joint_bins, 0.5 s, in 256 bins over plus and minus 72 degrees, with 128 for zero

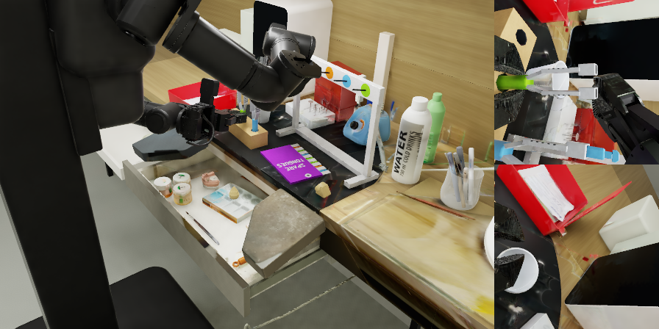R joints -53 -25 59 -92 -67 49 2, 503 108 155, 28 74 -62, 81 -53 -26, 16. L joints 3 13 -51 -98 16 -3 72, 413 79 77, 91 33 -26, 35 -94 1, 18. Camera -380 -1075 737, 49 70 -52, 81 -58 -1

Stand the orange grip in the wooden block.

127 127 111 113 87 157 82 44 126 129 126 129 129 127 130 76
